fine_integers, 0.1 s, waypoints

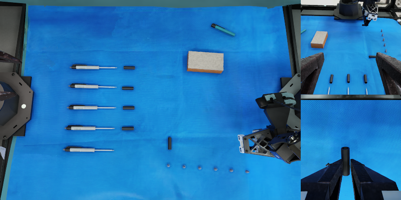R -97 -286 33, 18 1 -98, 12 -99 1, 8. L -5 286 289, -2 -100 -6, -100 1 4, 63. Camera -167 20 769, 24 -1 -97, 0 -100 1
-9738,-28624,3314,31215,1862,2920,810,-508,28622,28948,12591,-12328,11415,6340

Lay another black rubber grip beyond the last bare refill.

-10164,-28191,3775,31336,2045,2698,0,-457,28617,28914,12580,-12377,11433,6340
